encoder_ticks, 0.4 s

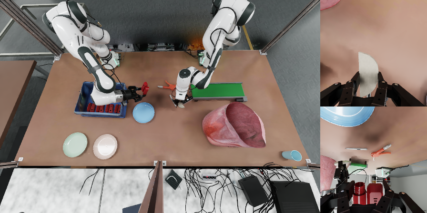R joints -4 21 26 -115 58 112 49, 448 -123 232, -41 77 -49, -88 -48 -2, 64. L joints -39 20 1 -122 14 149 -80, 497 175 106, 19 2 -98, 50 -86 8, 40. Camera 869 24 1056, -34 -1 -94, 0 100 -2
2006,2290,2347,739,2711,3323,2603,64,1608,2279,2060,663,2204,3748,1142,40

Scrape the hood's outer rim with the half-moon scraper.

2006,2290,2347,739,2711,3323,2603,24,1527,2202,2027,581,2462,3880,1350,0
